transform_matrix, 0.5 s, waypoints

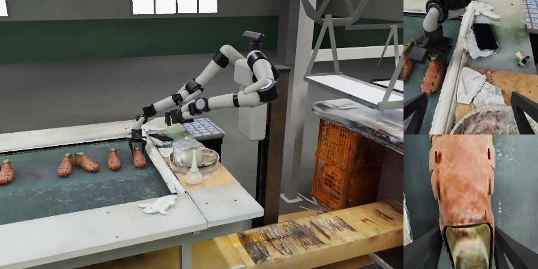R 585 -167 -10, 7 26 -96, 99 -12 4, 50. L 427 32 222, 14 -85 -51, -99 -15 -1, 89. Camera 913 1764 804, -32 -88 -34, -94 34 0
right matrix: 0.100 0.992 0.071 0.585 0.959 -0.115 0.258 -0.167 0.264 0.042 -0.964 -0.010; gripper: 0.050
left matrix: 0.066 -0.988 0.138 0.427 -0.510 -0.152 -0.846 0.032 0.857 -0.015 -0.514 0.222; gripper: 0.089

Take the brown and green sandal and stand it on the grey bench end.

right matrix: 0.094 0.993 0.076 0.583 0.961 -0.110 0.254 -0.166 0.260 0.049 -0.964 0.015; gripper: 0.009
left matrix: 0.066 -0.988 0.138 0.429 -0.495 -0.153 -0.855 0.029 0.866 -0.012 -0.499 0.223
